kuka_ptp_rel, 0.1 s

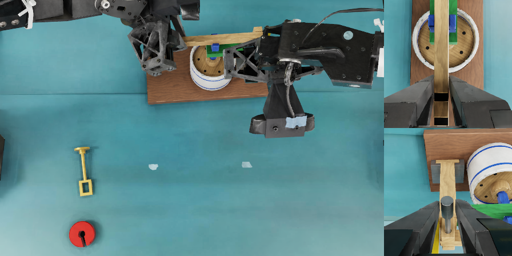R joints -15 3 17 -16 66 -102, 143 -120 157, 27 2 -96, -6 100 0, 11. L joints 27 9 16 -21 35 37, 195 22 151, 6 -55 -83, -100 -10 -1, 11. Camera -157 4 837, 27 0 -96, 0 -100 0

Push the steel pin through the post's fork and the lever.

R: PTP_REL {A1 -0.20, A2 0.07, A3 -0.07, A4 0.01, A5 -0.05, A6 -0.23}
R: GRIP(0.0)
L: GRIP(0.0)
